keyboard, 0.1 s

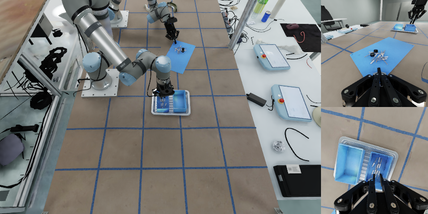R 15 913 577, 0 100 1, -97 0 -26, 19. L 126 977 1155, 36 56 -75, -90 0 -43, 0. Camera 993, 0 88 48, 100 0 0

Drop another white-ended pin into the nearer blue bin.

R> d6 w7 q3 x1
